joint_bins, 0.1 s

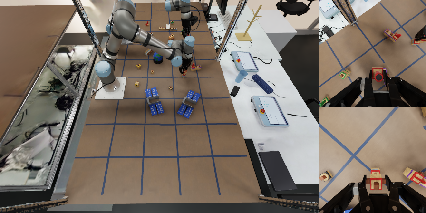R joints 91 -58 92 -126 -91 -133, 653 -240 66, 1 -1 -100, 73 69 0, 54. L joints -104 -120 -78 -60 86 22, 685 46 207, 20 -13 -97, -58 -81 -1, 31. Camera 434 -1131 991, -1 49 -87, 100 -1 -1

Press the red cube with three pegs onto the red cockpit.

128 128 128 128 128 128 40 128 128 128 128 128 128 0
